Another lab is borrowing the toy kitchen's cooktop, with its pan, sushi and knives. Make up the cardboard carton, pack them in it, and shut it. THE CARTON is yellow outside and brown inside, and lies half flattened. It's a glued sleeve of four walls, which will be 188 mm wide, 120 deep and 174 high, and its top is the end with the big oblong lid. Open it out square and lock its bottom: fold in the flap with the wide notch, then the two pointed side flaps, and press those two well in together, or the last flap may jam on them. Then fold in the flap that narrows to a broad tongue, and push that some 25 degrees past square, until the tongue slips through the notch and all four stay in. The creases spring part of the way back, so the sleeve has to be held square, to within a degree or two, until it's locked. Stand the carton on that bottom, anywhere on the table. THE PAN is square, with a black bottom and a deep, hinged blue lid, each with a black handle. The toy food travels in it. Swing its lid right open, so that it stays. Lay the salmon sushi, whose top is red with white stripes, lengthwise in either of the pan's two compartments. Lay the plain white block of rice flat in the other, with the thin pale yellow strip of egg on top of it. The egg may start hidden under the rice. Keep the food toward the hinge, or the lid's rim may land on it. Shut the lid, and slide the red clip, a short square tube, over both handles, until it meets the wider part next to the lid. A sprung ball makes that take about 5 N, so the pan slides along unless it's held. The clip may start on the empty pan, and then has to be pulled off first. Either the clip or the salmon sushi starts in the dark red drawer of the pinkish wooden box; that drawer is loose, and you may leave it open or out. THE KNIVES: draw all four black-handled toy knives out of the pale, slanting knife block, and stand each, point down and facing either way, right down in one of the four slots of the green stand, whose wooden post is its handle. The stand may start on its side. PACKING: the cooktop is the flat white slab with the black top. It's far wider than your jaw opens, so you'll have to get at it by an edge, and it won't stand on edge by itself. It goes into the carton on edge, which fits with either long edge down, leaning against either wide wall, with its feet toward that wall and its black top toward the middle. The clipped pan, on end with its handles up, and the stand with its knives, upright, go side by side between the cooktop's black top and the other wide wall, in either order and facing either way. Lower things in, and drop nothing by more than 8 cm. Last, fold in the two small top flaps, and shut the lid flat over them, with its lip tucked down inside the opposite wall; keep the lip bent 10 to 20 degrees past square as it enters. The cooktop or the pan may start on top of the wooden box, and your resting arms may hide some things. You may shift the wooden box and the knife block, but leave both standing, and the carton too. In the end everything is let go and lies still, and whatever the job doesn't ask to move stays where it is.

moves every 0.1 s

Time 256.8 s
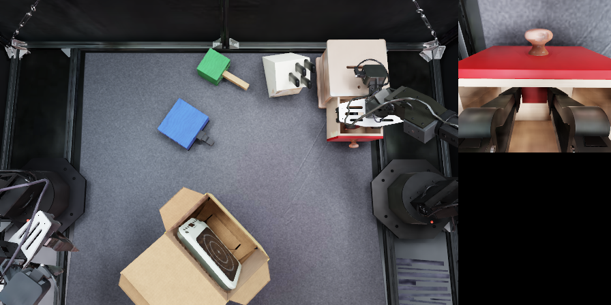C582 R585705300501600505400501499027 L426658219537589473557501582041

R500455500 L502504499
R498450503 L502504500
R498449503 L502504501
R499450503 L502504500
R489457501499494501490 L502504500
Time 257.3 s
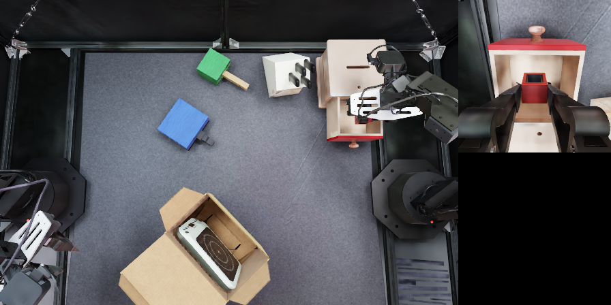C582 R584687300501600504400501498027 L426658219537589473557501582041

R479463499497487501490 L502504500
R467478496497484501490 L502504500
R459489495498484501490 L502504500
R456496494499485501490 L502505501
R468496496500490501490 L502505500
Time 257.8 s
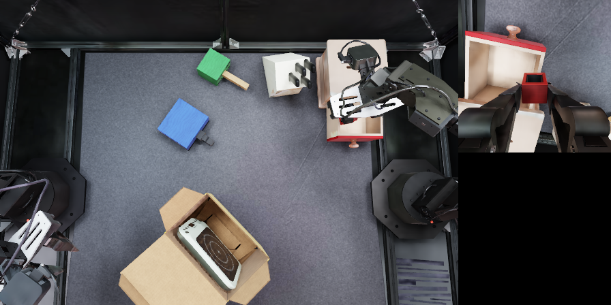C582 R570681298501600499403501478027 L426658219537589473557501582041

R469497496501491502490 L503504500
R465499496501490502490 L502505500
R458501494501488502490 L502504500
R468499496501492502490 L502505501
R468499496501492502490 L502505500
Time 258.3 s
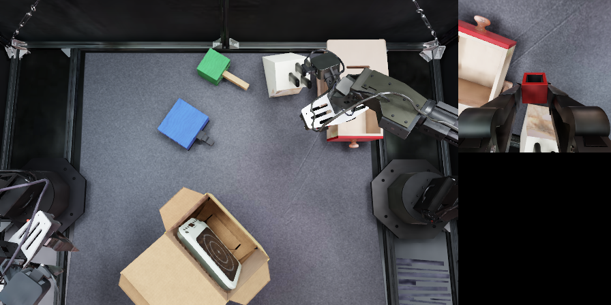C582 R556683295501600499407501463027 L426658219537589473557501582041

R464499497502492502490 L502505500
R457501494502490502490 L502504500
R468497495502492502490 L502504500
R469498495501492502490 L502505500
R465499495501491502490 L501505500
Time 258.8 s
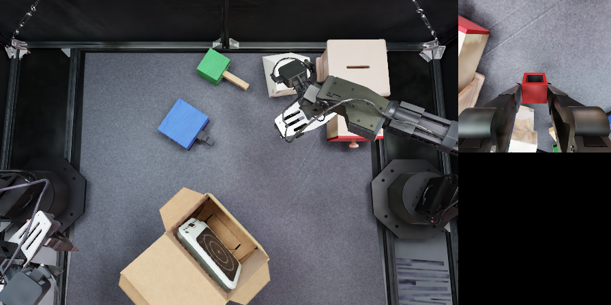C582 R542686293501600498412501453027 L426658219537589473557501582041

R459501493501490502490 L502505500
R468497493502492503490 L502505501
R468497494502491503490 L502504500
R464499494502490503490 L502505500
R458500492501489503490 L502504500
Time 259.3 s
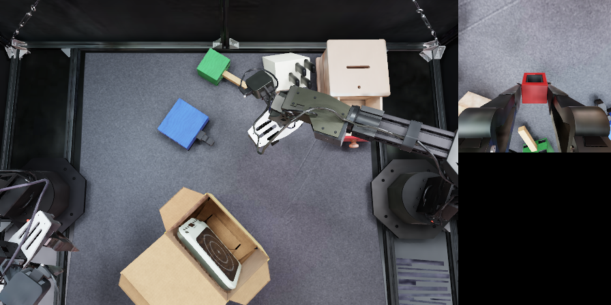C582 R527690290501600499419500441027 L426658219537589473557501582041

R468497493501491503490 L502505500
R468496492501492503490 L502503500
R465497493501491503490 L502504501
R459499490502488503490 L502504500
R468495491502491503490 L502505500
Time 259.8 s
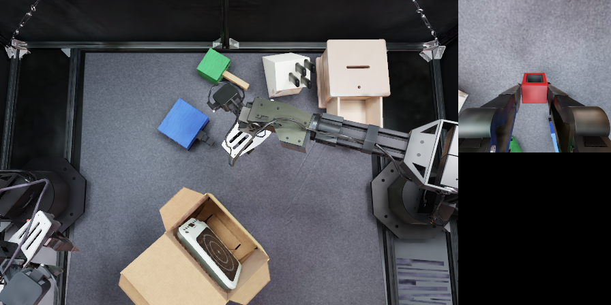C582 R513694286501600499428500431027 L426658219537589473557501582041

R469497491501490503490 L502504500
R464498492501488504490 L502504500
R462500492501486503490 L502505500
R474496493501490503490 L502504500
R482500496501493503490 L502504500
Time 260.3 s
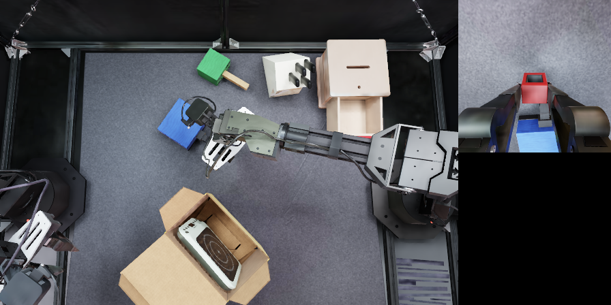C582 R501699283501600499439500421027 L426658219537589473557501582041

R486503498501494503490 L502505500
R487506499501495503490 L503504500
R489499499502496504490 L502504500
R491496499501497504490 L502505501
R493496499501498504490 L502504500
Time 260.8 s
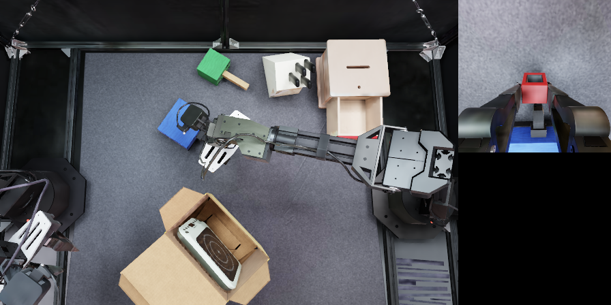C582 R499706282501600499443500418027 L426658219537589473557501582041

R495495499501499504490 L502505500
R496496500501499503490 L502504500
R499498499 L502505501
R499498498 L502504500
R499498499 L502505500
